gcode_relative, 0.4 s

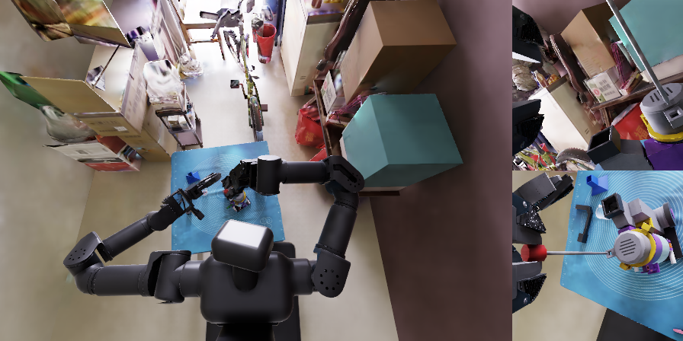R 325 96 422, -13 48 -87, -95 -32 -3, 20. L 426 156 361, 66 -72 -19, 30 50 -81, 44. Camera 74 -34 1341, 35 0 -94, -2 -100 -1

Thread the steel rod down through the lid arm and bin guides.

T1 G91 G1 X0.1 Y0.3 Z-1.6 A0.0 B0.0 C0.0 S0.0
T2 G91 G1 X1.9 Y-5.3 Z-4.4 A1.8 B2.2 C-1.9 S44.7
